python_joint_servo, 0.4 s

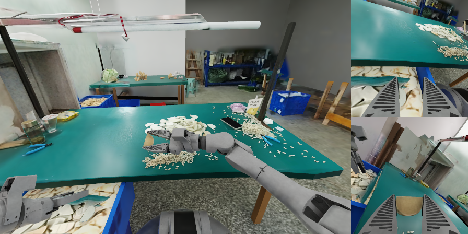R joints -60 -26 -36 -88 5 13 42, 307 158 145, 29 95 -13, 82 -17 55, 68. L joints 139 30 -54 -134 -59 51 -21, 120 407 36, 75 -26 -60, -12 -96 26, 62. Base. Camera -241 22 521, 90 1 -43, 0 -100 -3
right.servo_j([-1.039, -0.458, -0.633, -1.545, 0.094, 0.227, 0.729])
right.gripper.move(0.068)
left.servo_j([2.430, 0.517, -0.941, -2.337, -1.025, 0.882, -0.369])
left.gripper.move(0.062)
base.move(0.000, 0.000, 0.000)

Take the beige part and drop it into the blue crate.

right.servo_j([-0.953, -0.370, -0.684, -1.297, 0.075, 0.470, 0.763])
right.gripper.move(0.065)
left.servo_j([2.275, 0.612, -0.836, -2.166, -1.095, 0.834, -0.570])
left.gripper.move(0.050)
